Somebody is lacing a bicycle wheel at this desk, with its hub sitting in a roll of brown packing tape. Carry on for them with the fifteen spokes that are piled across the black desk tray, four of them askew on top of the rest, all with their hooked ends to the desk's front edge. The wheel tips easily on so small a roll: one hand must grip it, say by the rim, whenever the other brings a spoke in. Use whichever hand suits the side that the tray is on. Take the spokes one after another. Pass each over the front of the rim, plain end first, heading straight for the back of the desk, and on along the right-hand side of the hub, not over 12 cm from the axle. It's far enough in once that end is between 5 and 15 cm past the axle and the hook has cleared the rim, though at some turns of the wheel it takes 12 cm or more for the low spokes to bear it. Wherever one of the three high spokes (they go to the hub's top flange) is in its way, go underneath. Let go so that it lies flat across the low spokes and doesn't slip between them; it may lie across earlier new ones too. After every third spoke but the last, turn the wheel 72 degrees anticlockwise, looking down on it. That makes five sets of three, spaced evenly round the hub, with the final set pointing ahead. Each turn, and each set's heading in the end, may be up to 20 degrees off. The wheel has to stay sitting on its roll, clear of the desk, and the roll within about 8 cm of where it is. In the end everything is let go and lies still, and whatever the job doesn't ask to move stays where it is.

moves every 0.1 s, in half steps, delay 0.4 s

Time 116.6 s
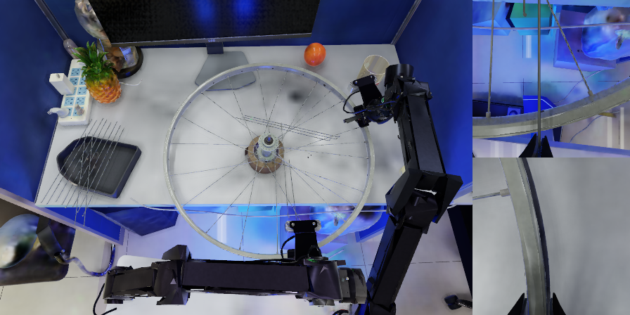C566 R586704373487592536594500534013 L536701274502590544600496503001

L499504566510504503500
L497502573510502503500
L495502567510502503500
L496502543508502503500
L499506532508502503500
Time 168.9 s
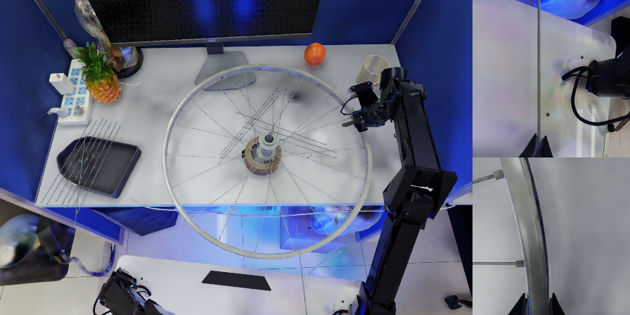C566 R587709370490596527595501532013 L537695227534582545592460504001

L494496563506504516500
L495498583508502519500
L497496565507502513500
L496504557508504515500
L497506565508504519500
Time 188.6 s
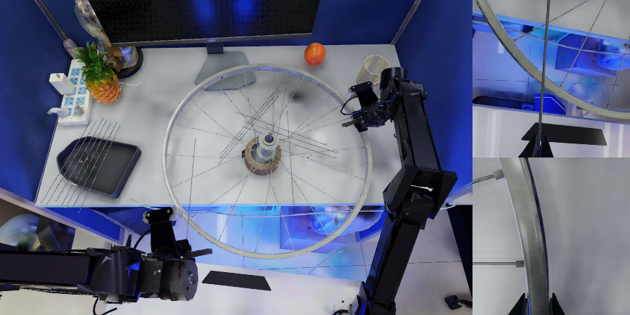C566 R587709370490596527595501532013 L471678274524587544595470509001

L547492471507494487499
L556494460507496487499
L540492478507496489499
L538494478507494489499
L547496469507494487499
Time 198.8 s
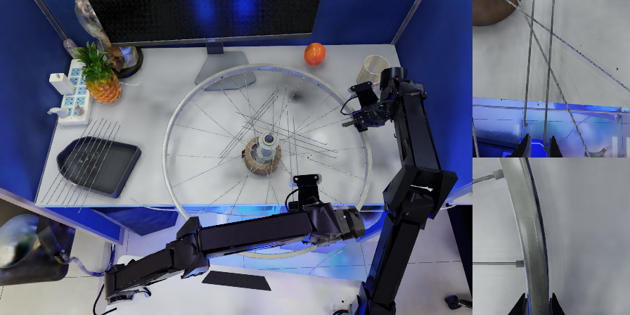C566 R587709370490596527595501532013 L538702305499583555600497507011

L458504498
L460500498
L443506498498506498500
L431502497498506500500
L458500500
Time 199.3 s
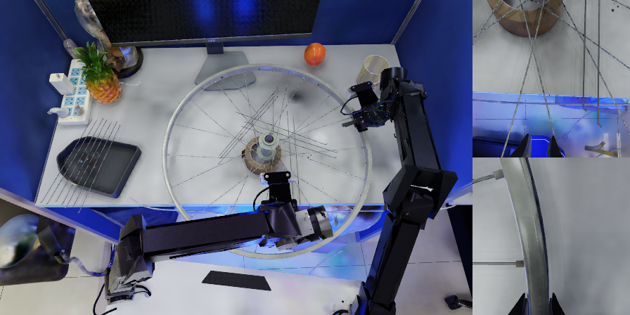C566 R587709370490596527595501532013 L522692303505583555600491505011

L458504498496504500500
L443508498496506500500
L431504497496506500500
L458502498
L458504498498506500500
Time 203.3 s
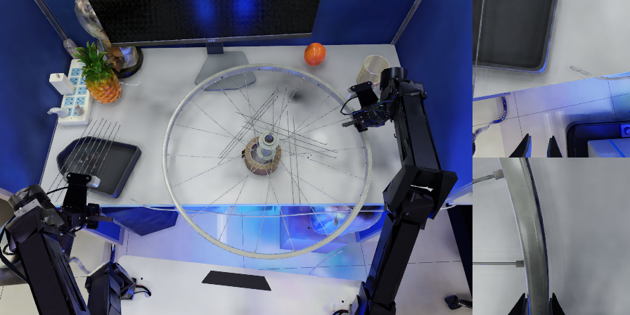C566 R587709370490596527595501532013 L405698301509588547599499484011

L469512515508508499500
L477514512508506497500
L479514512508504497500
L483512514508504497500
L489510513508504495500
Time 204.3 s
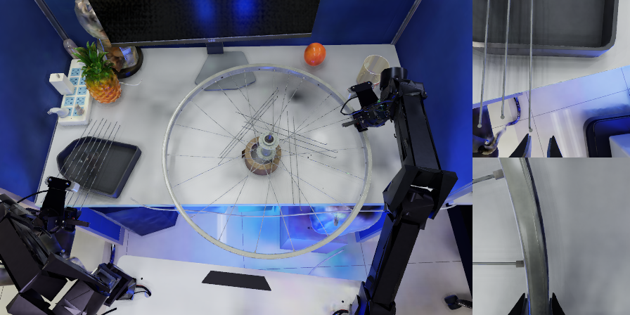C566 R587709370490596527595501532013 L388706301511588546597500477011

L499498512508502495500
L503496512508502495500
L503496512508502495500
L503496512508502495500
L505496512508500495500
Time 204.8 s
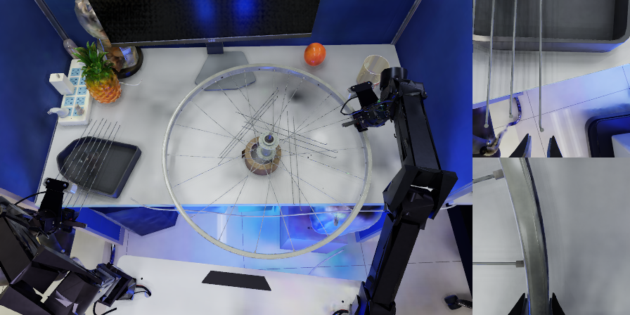C566 R587709370490596527595501532013 L386708301512588546597500476011

L503498508
L503500506
hold
hold
hold
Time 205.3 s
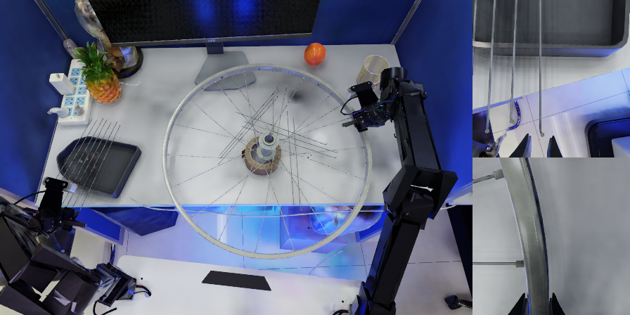C566 R587709370490596527595501532013 L386708302513587548597499475011

hold
hold
hold
L503512510
L504520520
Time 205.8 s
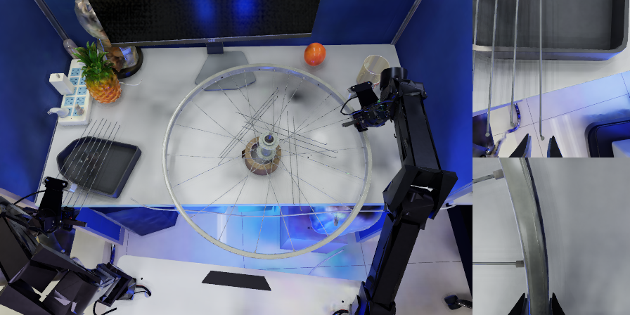C566 R587709370490596527595501532013 L386708302513586549597499475011

L502522522
L497512512
L497512508
L499512508
L499514508
L497514508
L497514506
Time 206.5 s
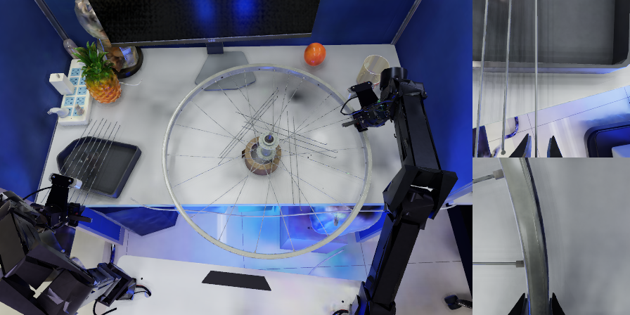C566 R587709370490596527595501532013 L388711306515586550597498475011

L497512506
L496510504
L494506501
L494504499
L496502496
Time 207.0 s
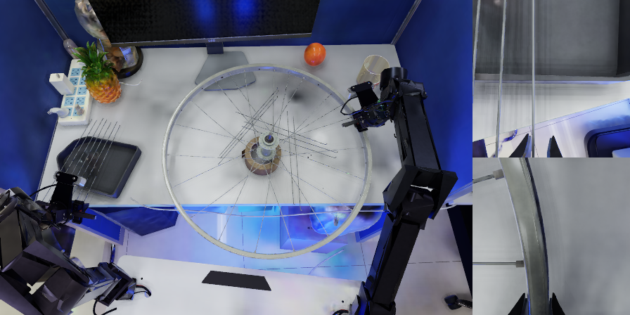C566 R587709370490596527595501532013 L388714309515586550597498475011

L496502496
L496502496
L496502496
L496502498
hold
hold
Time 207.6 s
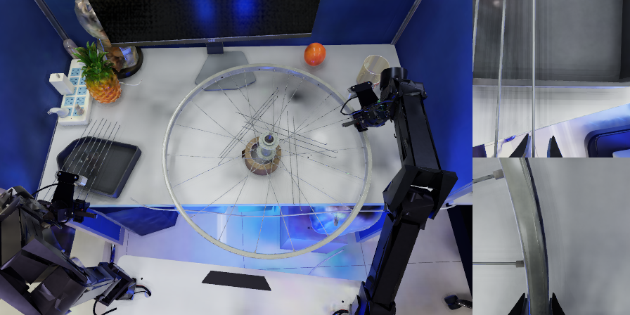C566 R587709370490596527595501532013 L388715309515586549597498475011

hold
hold
L500500500500500500489
L500500500500500500489
hold
hold
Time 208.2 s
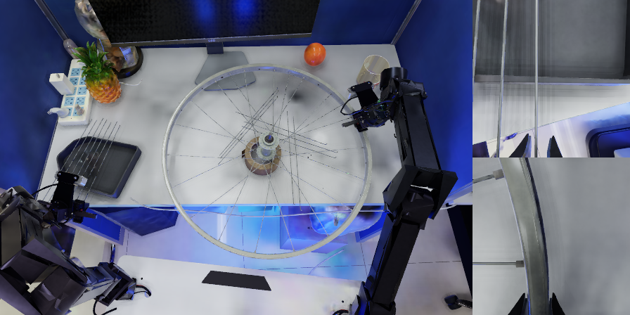C566 R587709370490596527595501532013 L388715309513586549597499475011

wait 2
L500484500
L500468500
L511446493
L522436482
L520460484
L511486491
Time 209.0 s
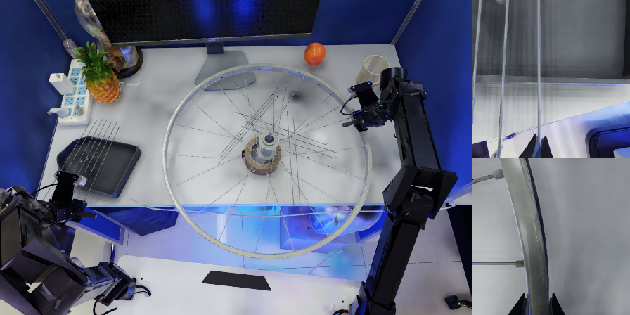C566 R587709370490596527595501532013 L388714309513586549597499475001

L504498496
hold
hold
hold
hold
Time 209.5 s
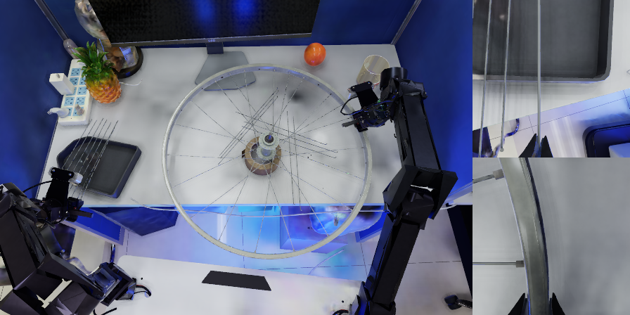C566 R587709370490596527595501532013 L390705307513586549597499475001

hold
L528488497500498498500
L557480492500496496500
L553486488497494494500
L553490485495492490500
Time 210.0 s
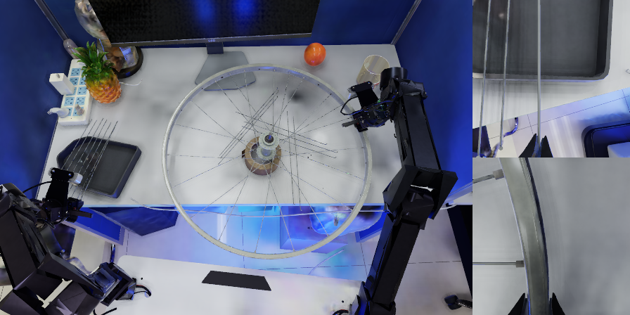C566 R587709370490596527595501532013 L390705307513586548597499476001

L561486484495492490500
L573480482495492490500
L549490487495492492500
L547492483495490492500
L556488482495490492500
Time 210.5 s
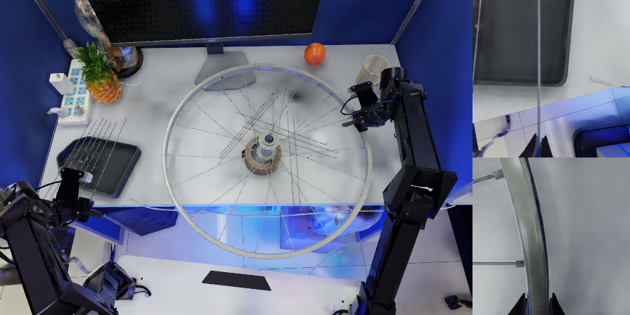C566 R587709370490596527595501532013 L403699305515586549597496477001

L568482479495490490500
L543492484495490492500
L543490484495490494500
L554484482495492494500
L564480479495490492500
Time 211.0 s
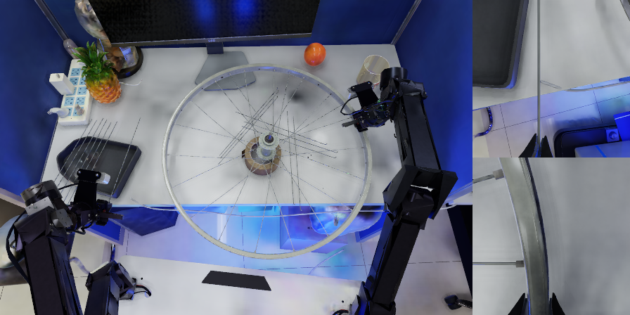C566 R587709370490596527595501532013 L416695302517585549598491480001

L539486486495488494500
L537486486497486494500
L548482481497488494500
L560476478497486492500
L535486488497484494500
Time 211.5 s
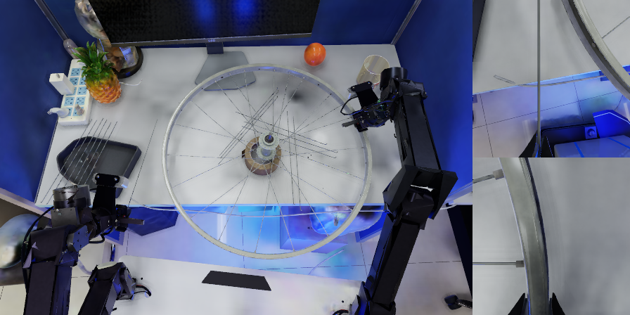C566 R587709370490596527595501532013 L430691298521585548597486483001

L533486489499482494500
L546482481499486494500
L560478476499486492500
L535486488500484496500
L533486487499484494500
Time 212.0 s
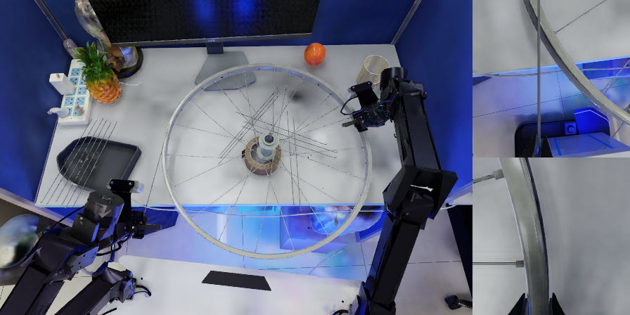C566 R587709370490596527595501532013 L442687292524585546597480487001

L546482477501488494500
L557478470501488492500
L535484484501486494500
L534486482503486494500
L545484471503490494500
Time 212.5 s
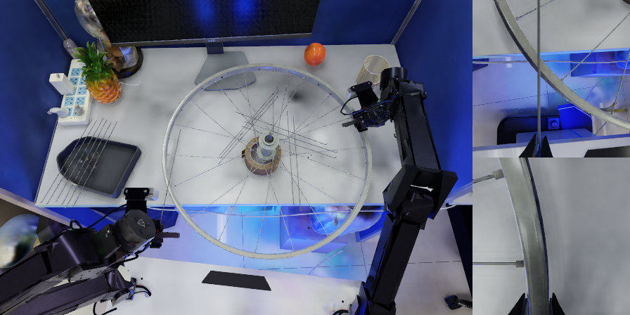C566 R587709370490596527595501532013 L455683286526585545596475490001

L557482466501490490500
L536488482503490492500
L536490480503490492500
L547488469503492492500
L558488460503492490500
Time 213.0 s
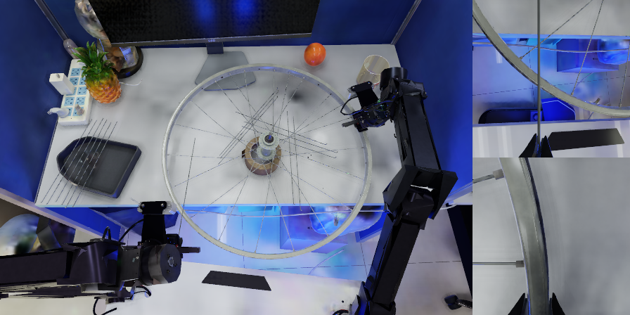C566 R587709370490596527595501532013 L467679277529585544595471494001

L538490478505492491500
L538492478505492491500
L549494469505494489500
L560498458503494490500
L542494476505494489500
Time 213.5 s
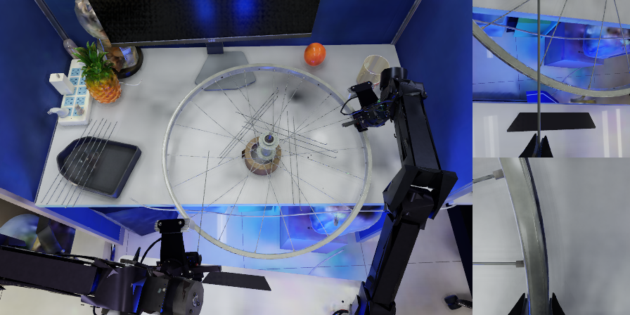C566 R587709370490596527595501532013 L478677268532584543594466498001

L542496474505494489500
L549498467505494489500
L560504456505494489500
L542500474505496489500
L540502474505496489500
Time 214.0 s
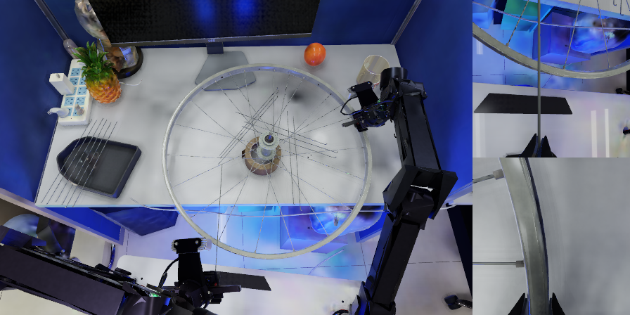C566 R587709370490596527595501532013 L488677259535583544592461501001

L549504465507496489500
L558510454505496489500
L539504472505496489500
L540504474505496489500
L549508465507496489500
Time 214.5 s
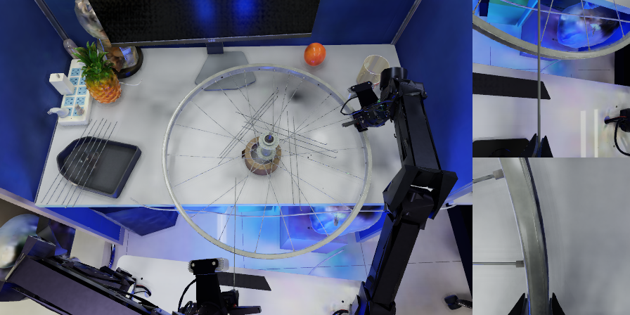C566 R587709370490596527595501532013 L499679250538581545590456502001

L556514454507498487500
L537506472505498489500
L537506472505498489500
L546512463507496489500
L553520452507498489500
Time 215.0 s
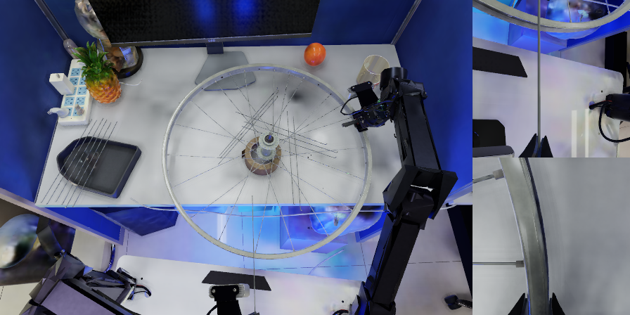C566 R587709370490596527595501532013 L510683239542579545587452503001

L537510472507498491500
L537508472507498489500
L545512465507498489500
L551520452507498489500
L535510470505498491500
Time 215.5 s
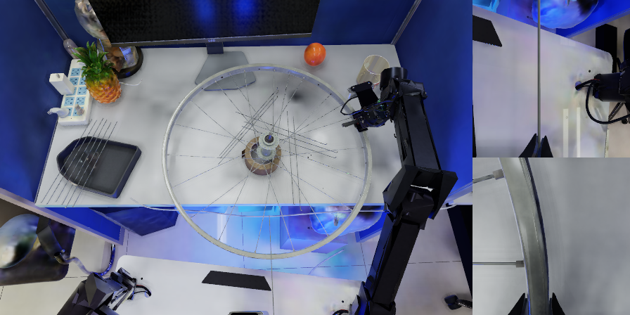C566 R587709370490596527595501532013 L519687229546576546585447503001

L535508472507498489500
L544510463507498489500
L552520454507498489500
L533512470507498491500
L534510476507498491500
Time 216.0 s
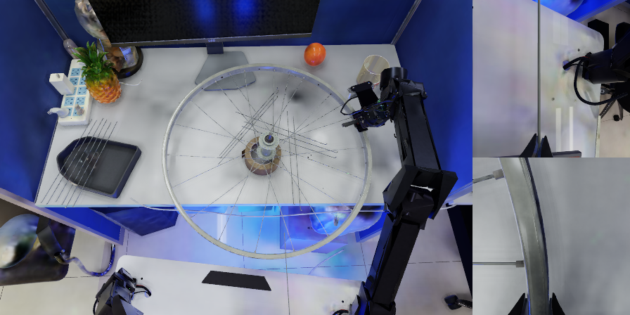C566 R587709370490596527595501532013 L529692219549573547582443503001

L547512469507498491500
L554522462507498493500
L530512481508498495500
L513504527509498507500
L513498563508500517500
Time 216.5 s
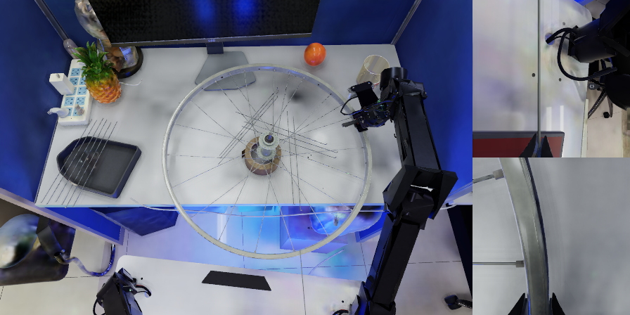C566 R587709370490596527595501532013 L540697208553570548579438503001

L514504577506500523500
L506504580505502526500
L498500577505504526500
L494496575503504526500
L493492553504504518500
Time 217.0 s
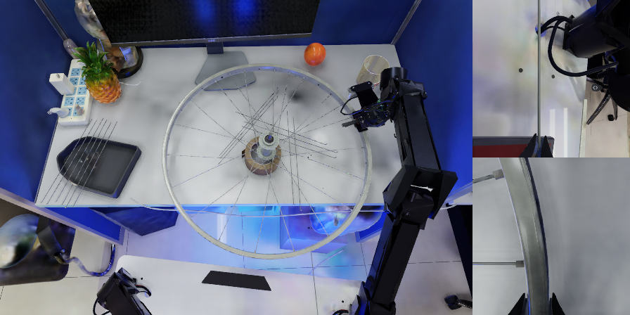C566 R587709370490596527595501532013 L546701214546574549584445504001

L496492555503502514500
L494490563503504514500
L496490579504504516500
L496492561503502510500
L496494555503502506500
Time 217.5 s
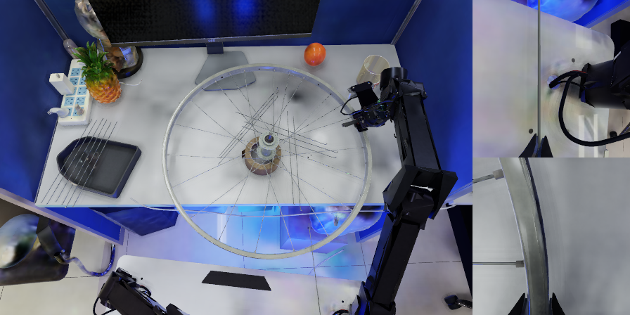C566 R587709370490596527595501532013 L546702229533581548592461503001

L496494559
L502492576
L504490560
L504492554
L500494560
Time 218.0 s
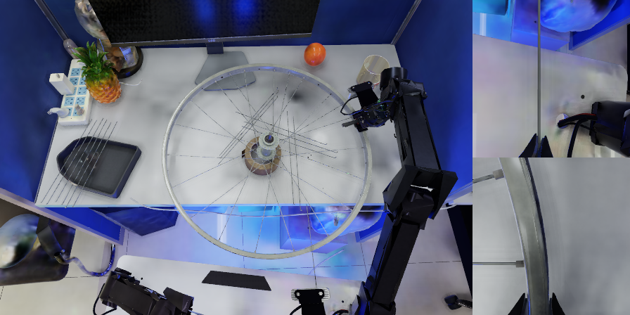C566 R587709370490596527595501532013 L545702242527584547595468503001

L502492578
L502492558
L501494552504504502500
L502498560504504504500
L500498580506502503500
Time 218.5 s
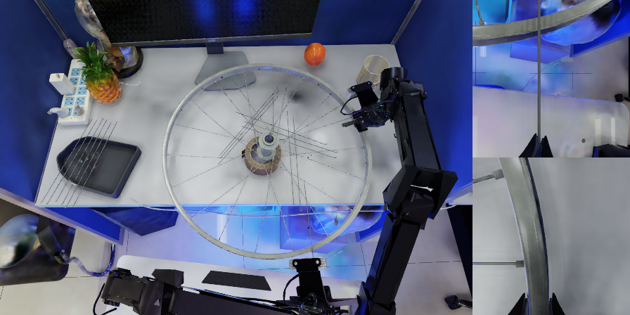C566 R587709370490596527595501532013 L545702258526584547595468503001

L498496561506500501500
L499496552507502507500
L500500558506504516500
L498506577508502521500
L490514581509502527500
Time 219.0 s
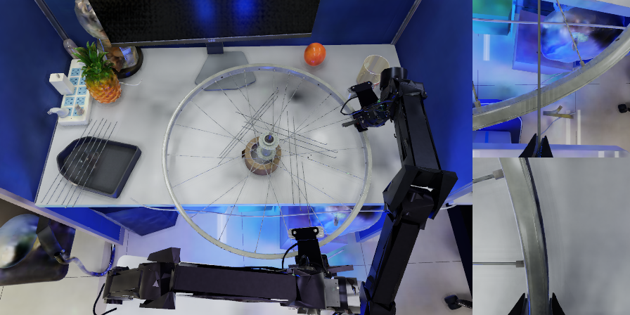C566 R587709370490596527595501532013 L545703273524585548595470504001

L491514569509502527500
L490510557509502525500
L489508547510502523500
L491502529510502515500
L493504525509502511500
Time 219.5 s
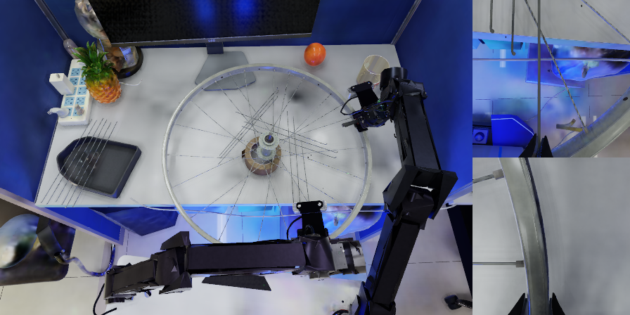C566 R587709370490596527595501532013 L546704289515586549598482503001

L495508525509502509500
L495510527509502507500
L495508525509500507500
L498506522509500505500
L496506521509500507500
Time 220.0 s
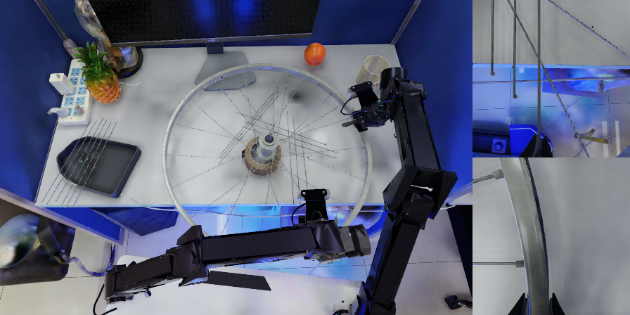C566 R587709370490596527595501532013 L545707296506586551600493501001

L496504521509500507500
L496504521509500507500
L494502517507500505500
L495498511506500503500
L497496506506500503500
